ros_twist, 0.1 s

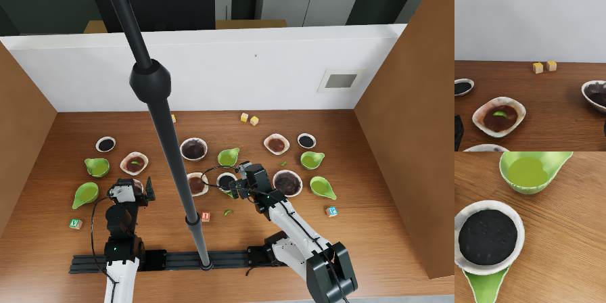R 266 -149 138, 69 20 -69, 35 -94 7, 100. L 242 255 191, 100 3 -8, 3 -100 2, 101. Camera -175 -49 995, 55 -4 -83, -4 -100 2

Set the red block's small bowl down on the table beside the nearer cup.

right_twist: {linear: {x: 0.035, y: 0.079, z: -0.055}, angular: {x: -0.21, y: 0.64, z: 0.24}}
right_gripper: {position: 0.100}
left_twist: {linear: {x: 0.000, y: 0.000, z: 0.000}, angular: {x: 0.00, y: 0.00, z: 0.00}}
left_gripper: {position: 0.101}
